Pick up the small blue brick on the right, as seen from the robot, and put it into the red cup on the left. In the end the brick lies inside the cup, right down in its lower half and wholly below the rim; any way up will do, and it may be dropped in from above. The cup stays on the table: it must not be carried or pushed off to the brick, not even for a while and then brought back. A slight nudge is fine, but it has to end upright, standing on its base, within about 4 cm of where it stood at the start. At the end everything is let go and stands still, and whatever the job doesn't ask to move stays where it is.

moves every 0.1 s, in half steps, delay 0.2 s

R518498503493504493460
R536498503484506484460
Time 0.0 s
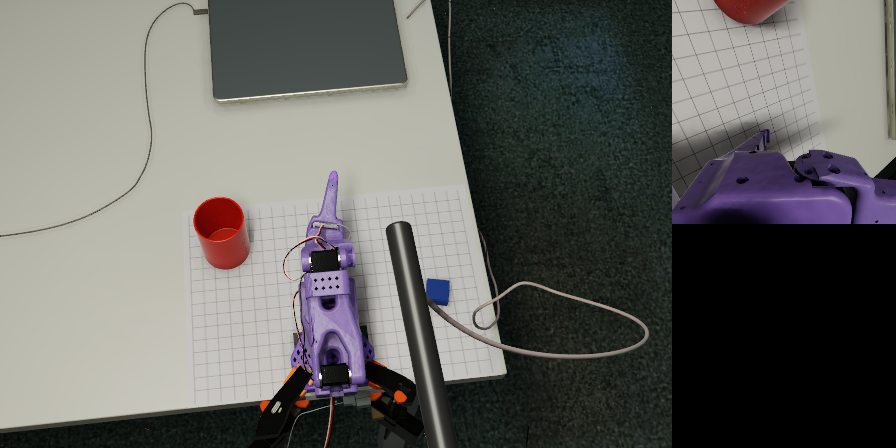C564 R498761374496585553487552416115

R548496503481508481460
R552494502478508483466
R557496494474506484479
R562496491472504486489
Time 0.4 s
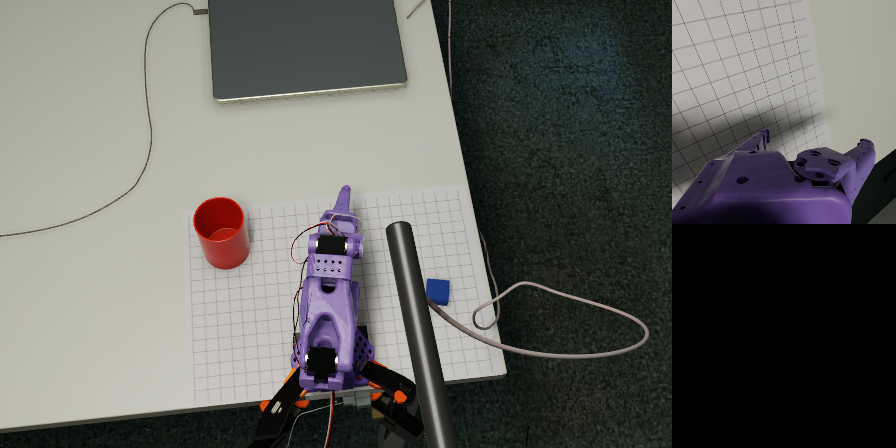C564 R506761375507590544487544411069

R563498483469502489500
R564500479468500495500
R556502474472498500500
R544502472477498503500
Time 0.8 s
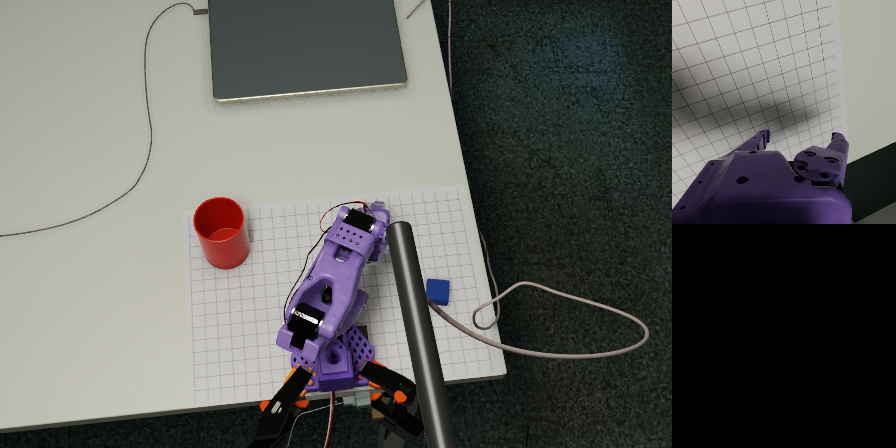C564 R519760373517595525488527405054

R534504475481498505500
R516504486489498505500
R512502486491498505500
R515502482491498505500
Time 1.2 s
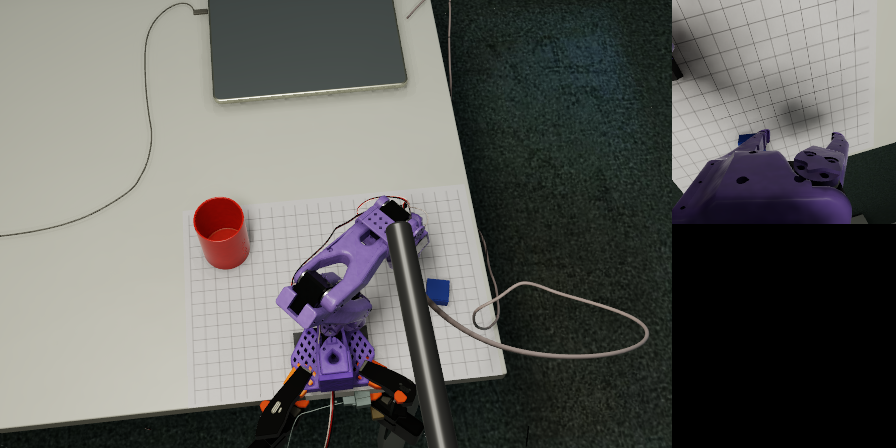C564 R527760368516598512488514402054

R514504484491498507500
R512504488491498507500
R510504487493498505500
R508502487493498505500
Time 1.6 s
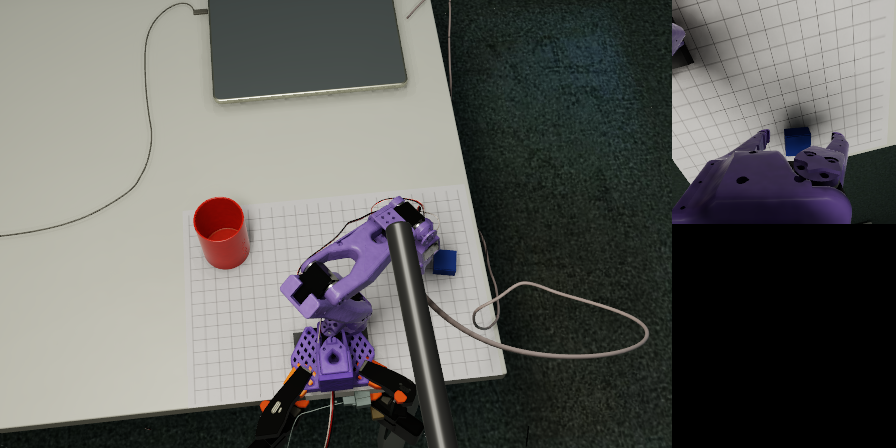C564 R531760366514599507489508401054

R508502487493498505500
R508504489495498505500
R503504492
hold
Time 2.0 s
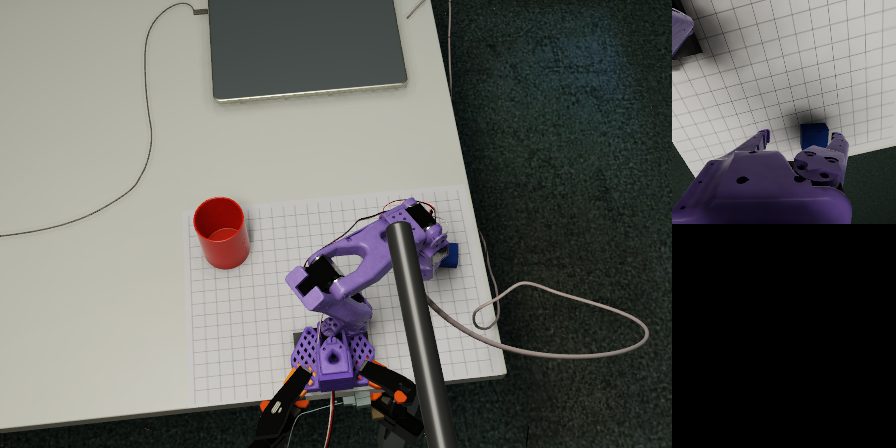C564 R533761364511599504489505401054

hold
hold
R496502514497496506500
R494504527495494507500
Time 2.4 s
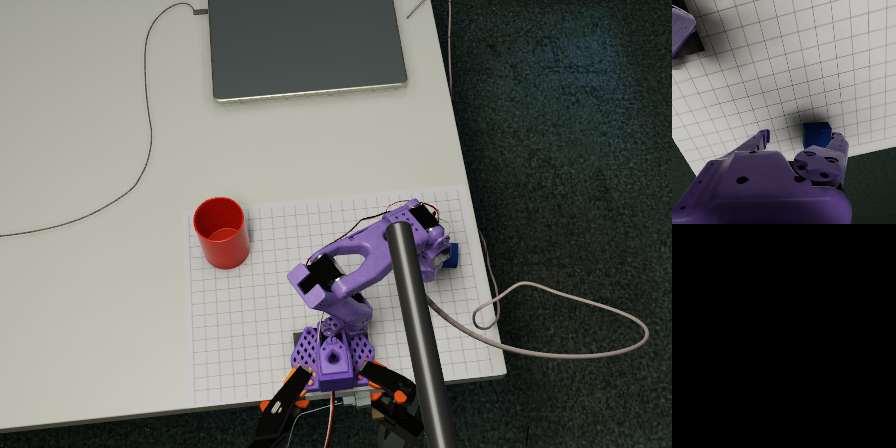C564 R533761363511599503489504401054

R492504529497494506500
R494502515
R494502513497498504500
R493502517
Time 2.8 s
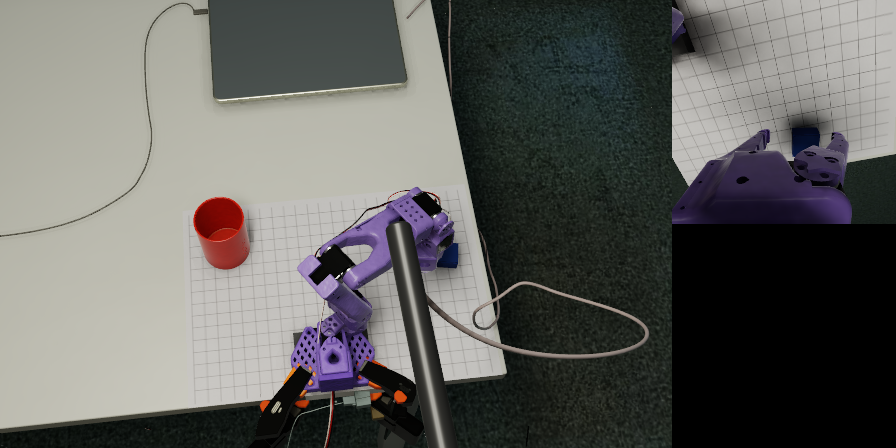C564 R533761367508600501492502400054

R491502517497496504500
R492502515497496504500
R492502515
R492502515495498503500
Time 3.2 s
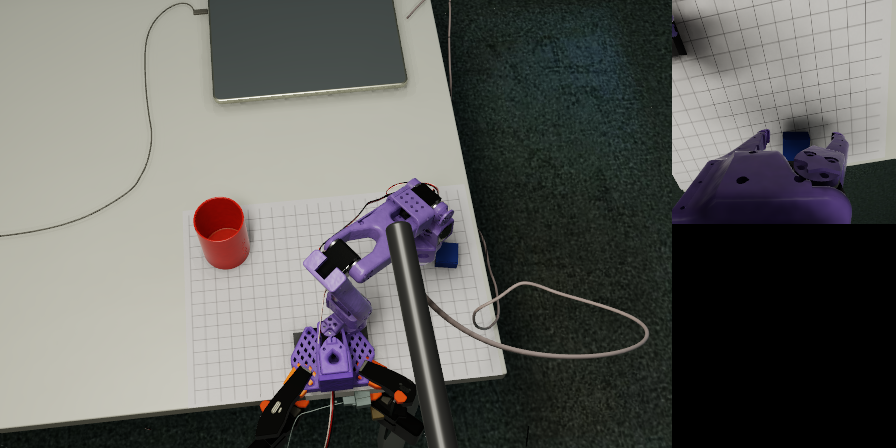C564 R532762370506600500494501400054

R492500511
R495502505
hold
hold
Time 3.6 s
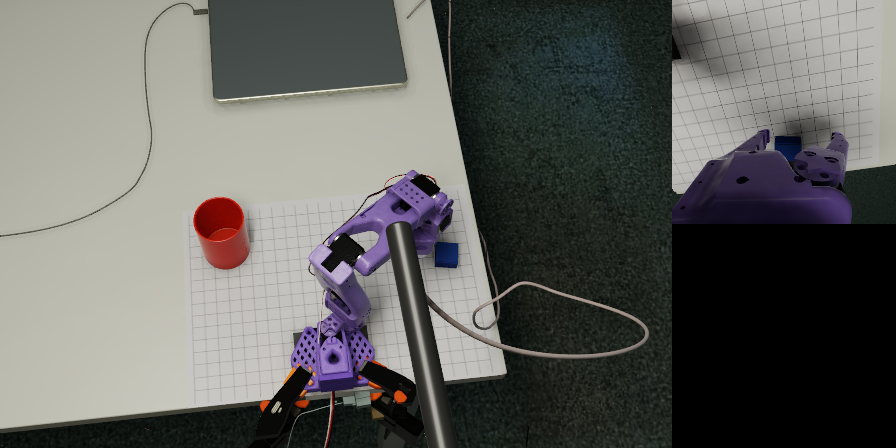C564 R531762372504600499495499400054

hold
hold
hold
hold
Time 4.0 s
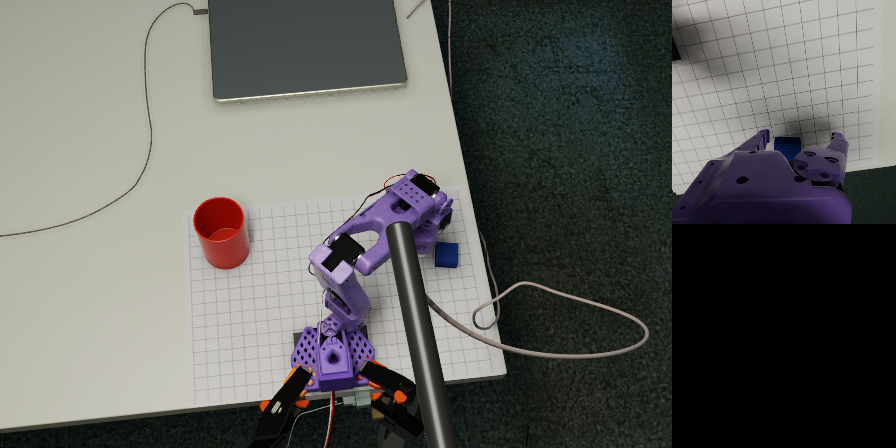C564 R531762373504600499495499400054

hold
R523502497500502500500
R545504494
R554510490498504502500
R546512488
